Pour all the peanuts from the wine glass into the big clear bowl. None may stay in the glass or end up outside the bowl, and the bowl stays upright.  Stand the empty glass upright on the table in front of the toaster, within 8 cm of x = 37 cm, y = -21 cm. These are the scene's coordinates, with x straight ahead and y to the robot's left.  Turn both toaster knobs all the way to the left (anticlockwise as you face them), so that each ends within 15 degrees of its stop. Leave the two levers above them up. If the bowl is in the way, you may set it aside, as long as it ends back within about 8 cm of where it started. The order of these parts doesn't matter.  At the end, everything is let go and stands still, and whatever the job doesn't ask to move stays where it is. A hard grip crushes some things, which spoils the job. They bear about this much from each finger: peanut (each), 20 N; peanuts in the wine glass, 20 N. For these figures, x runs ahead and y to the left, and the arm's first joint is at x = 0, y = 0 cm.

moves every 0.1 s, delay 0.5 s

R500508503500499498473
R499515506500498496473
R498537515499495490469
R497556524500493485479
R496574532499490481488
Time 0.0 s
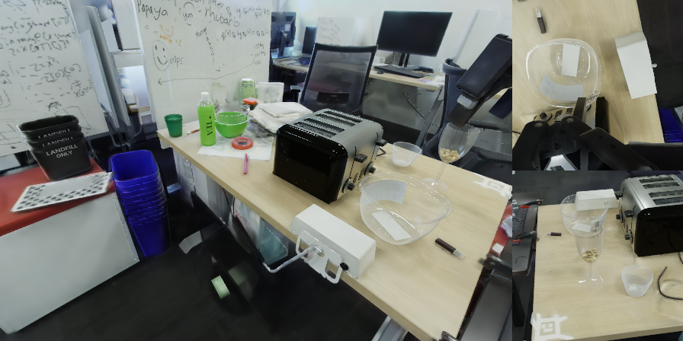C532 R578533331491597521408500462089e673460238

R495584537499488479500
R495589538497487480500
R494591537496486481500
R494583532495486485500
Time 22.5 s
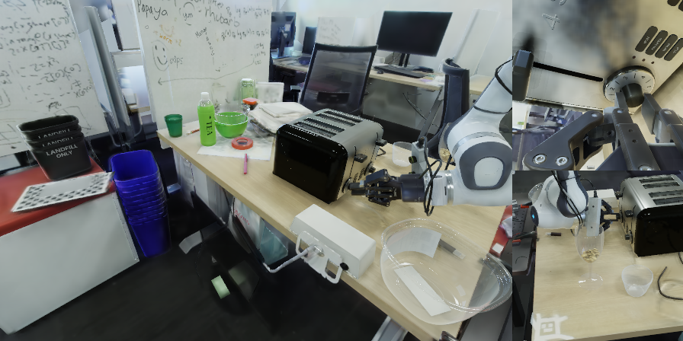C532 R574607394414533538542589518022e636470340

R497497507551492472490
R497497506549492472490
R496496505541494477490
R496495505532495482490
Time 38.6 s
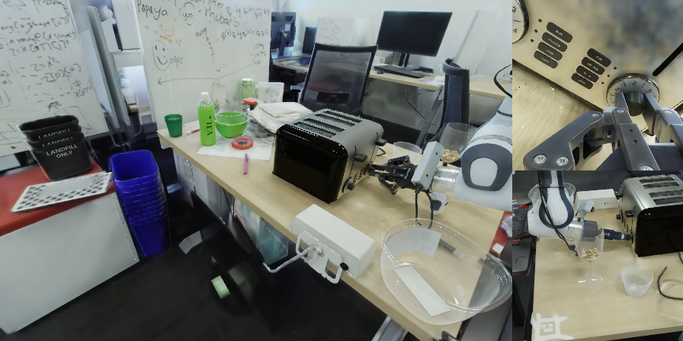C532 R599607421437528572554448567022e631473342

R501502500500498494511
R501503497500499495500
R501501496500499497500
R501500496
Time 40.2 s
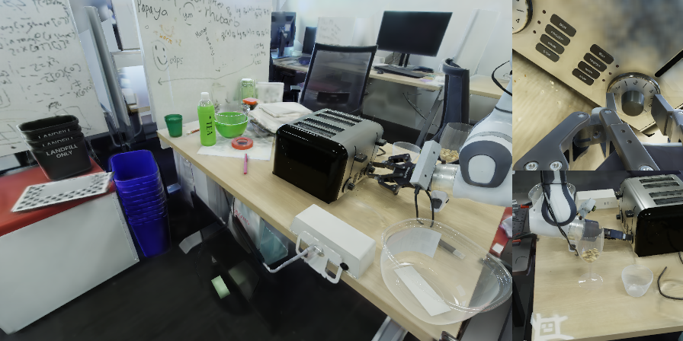C532 R599607421437531571549444567040e629472341

R455466426496466490500
R455462426497460486500
R457460426497457484500
R463459430499455482500
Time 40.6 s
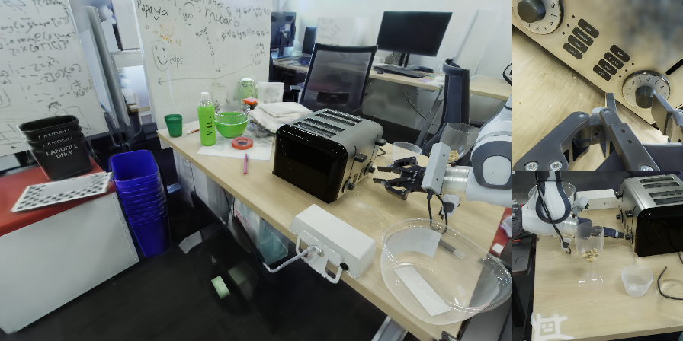C532 R599606412433534565542444572040e630469338

R468460433501454481500
R473463434503453478508
R477467435505454477508
R480473436508455474511
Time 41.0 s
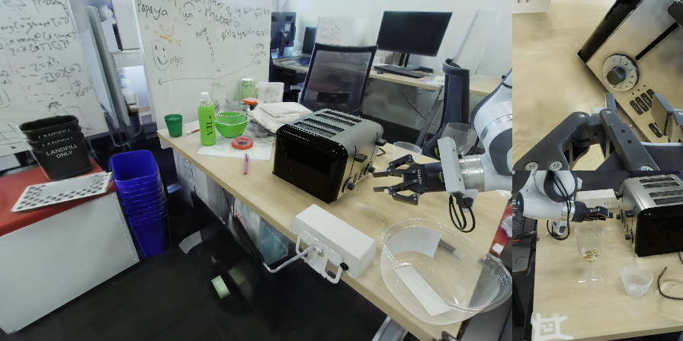C532 R586599390418545536506444583040e630458326

R483477437510456473505
R488485437512457471506
R492491437513457471500
R496498436516458471500
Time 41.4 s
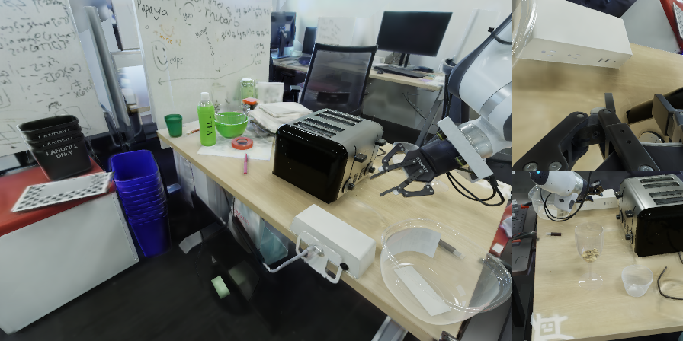C532 R576588370421561496455447572045e632449309

R499502436518459471500
R502505436521460472500
R504506437523460473500
R506507438527461476500
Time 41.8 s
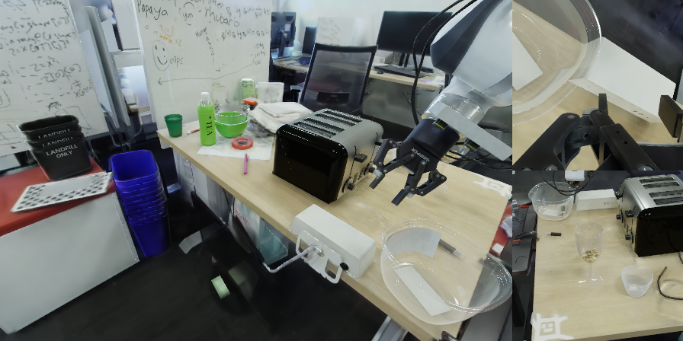C532 R571582351449581471416459535054e635444293

R508507440529461478500
R508507446528464482500
R509506452526467485500
R507504467520476490500
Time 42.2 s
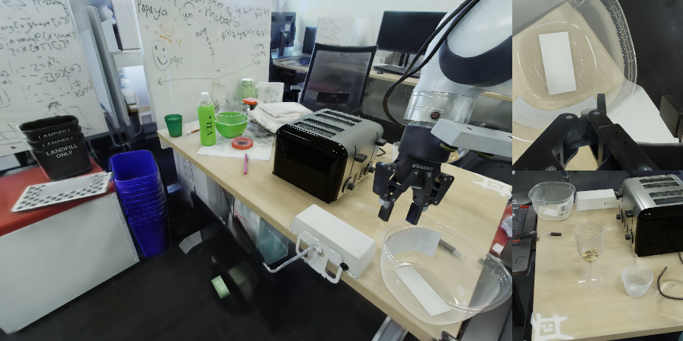C532 R569582331488595472402484487055e637442281

R505503479514483494500
R502501491508491497500
R500501498504495498500
R498501501502498499500
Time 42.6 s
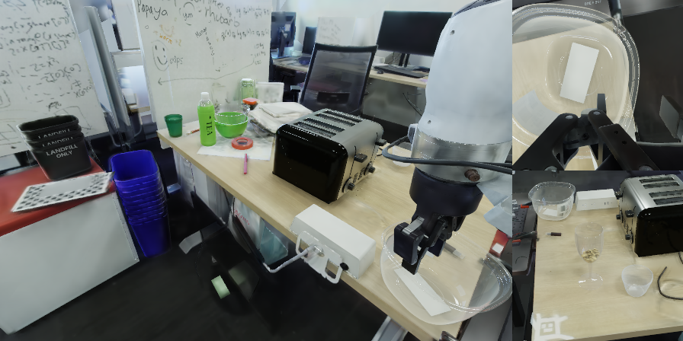C532 R571584311517599500415514449055e640443269

R498501501
R498502500
R498502500
R498502500
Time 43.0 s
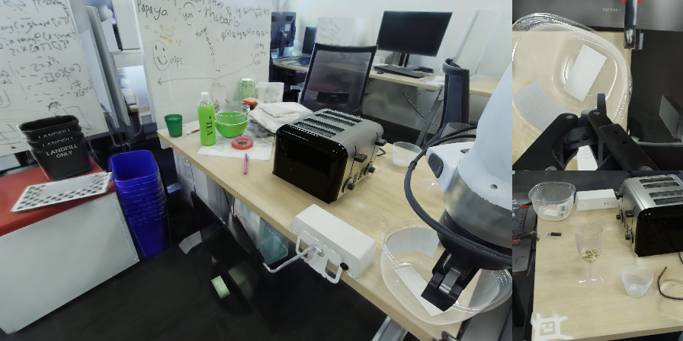C532 R573584304521596518427527437055e644444263

R498502499
R498502499
R498502500
R498501500
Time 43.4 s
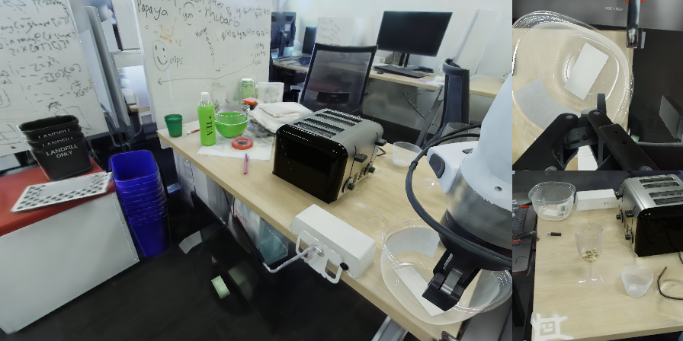C532 R573584304521596519428528436055e644444262

R498501500
R497500501
R497499501
R498499501
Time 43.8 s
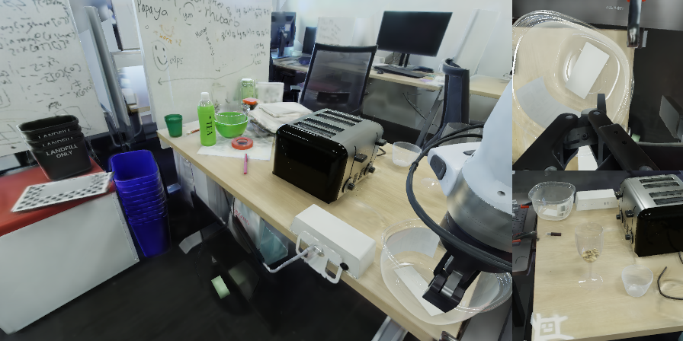C532 R573584304521596520429529436055e644444262

hold
hold
hold
hold
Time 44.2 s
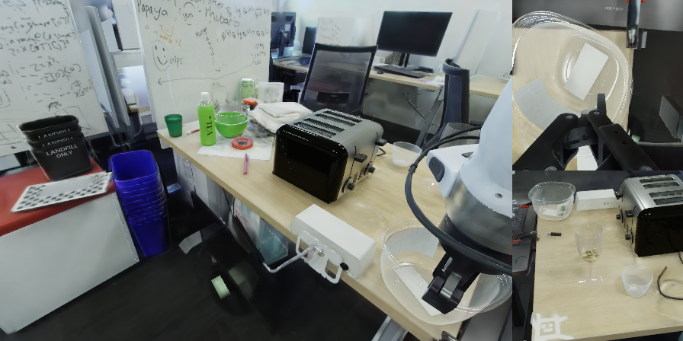C532 R572585304521596519428529436055e643444263

R501503501
R502506502
R503515504500501499500
R504524505
R506530505500502500494
R507533504499502500494
R508530502499502500489
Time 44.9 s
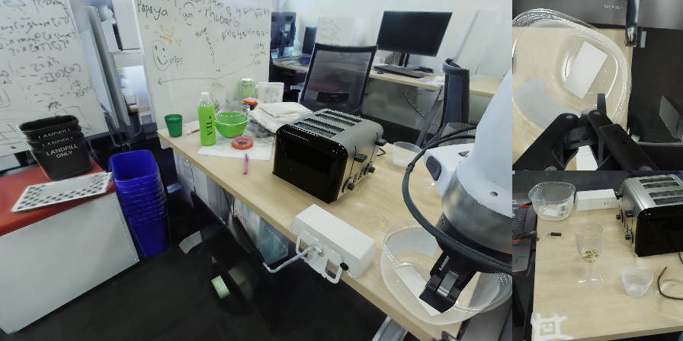C532 R572585304522596519428529436055e642444263

R507525500499502500494
R506518499499501501493
R505512499
R504507499
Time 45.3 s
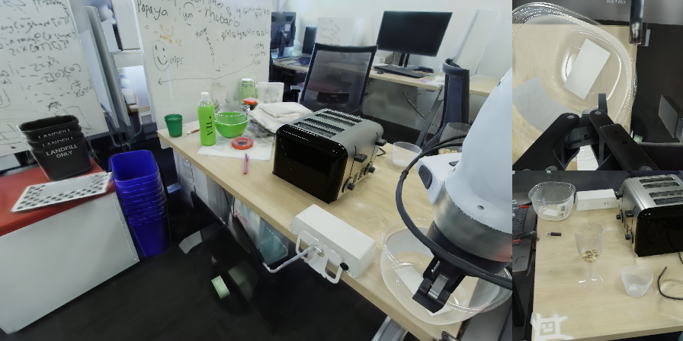C532 R572590306522595520428530437051e637443267

R505504500
R505502500
R505502500
R505502500501501500460
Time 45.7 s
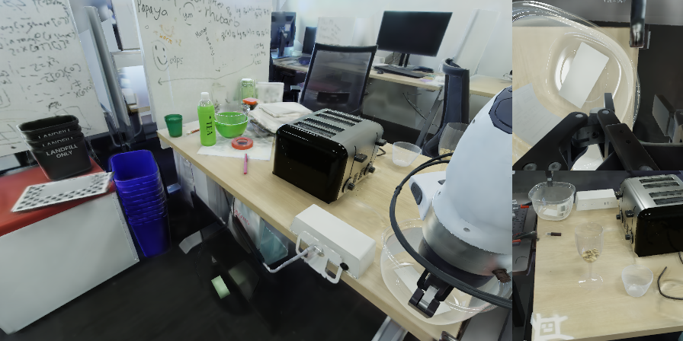C532 R573596307523595519428530438041e630443273

R505502500501501500460
R504501501500500500463
R502500501500500500472
R501499501500500500481
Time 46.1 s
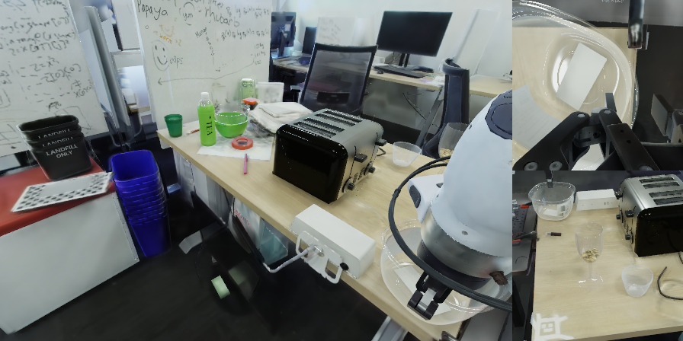C532 R573597307522596519428529437040e629443274

R500499501500500500489
R500499501500500500489
R500499501500500500489
hold
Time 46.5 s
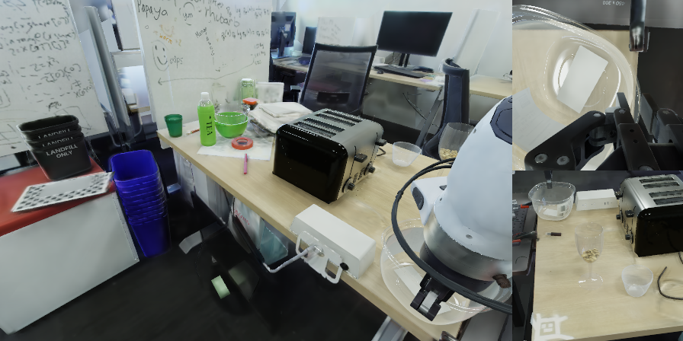C532 R574598306523596519427529438015e629443274

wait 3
R500496501
R501493502
R502485504
R504478505
R512477519
R519478531
R523484544
